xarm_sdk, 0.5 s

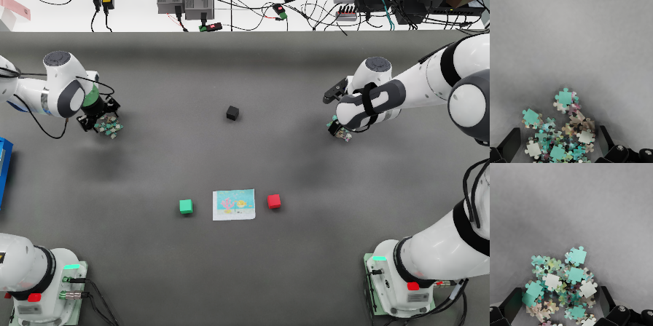R 500 -427 4, 0 0 -100, 64 -77 0, 88. L 532 461 4, 0 0 -100, 70 -72 0, 89. Camera -80 -29 1024, 40 -3 -92, -3 -100 2
right.set_servo_cartesian([500.4, -427.0, 3.9, -179.9, 0.1, 39.6])
right.set_gripper_position(843)
left.set_servo_cartesian([532.4, 461.2, 3.8, -179.8, 0.0, 44.3])
left.set_gripper_position(850)

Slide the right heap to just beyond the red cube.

right.set_servo_cartesian([497.6, -426.0, 6.9, -179.7, 0.1, 39.3])
right.set_gripper_position(850)
left.set_servo_cartesian([531.3, 459.2, 4.7, -179.9, 0.2, 44.6])
